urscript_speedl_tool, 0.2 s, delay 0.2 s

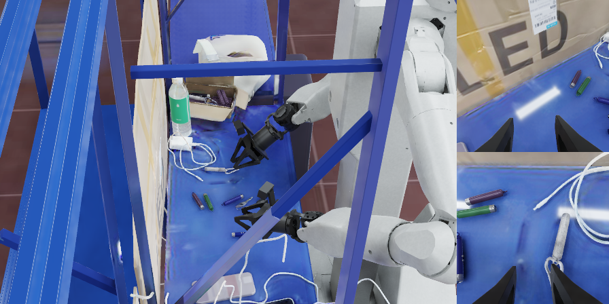R 23 1513 1603, -74 61 -27, -23 15 96, 30. L 36 1418 1300, -84 29 45, 51 14 85, 37. Camera 1564, 0 68 74, 100 0 0

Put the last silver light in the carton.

speedl(in_tool([0.009, 0.033, 0.010, -0.05, 0.05, 0.14]), a=5) # right
rq_move(167) # right
speedl(in_tool([0.000, 0.000, 0.000, 0.00, 0.00, 0.00]), a=5) # left
rq_move(149) # left
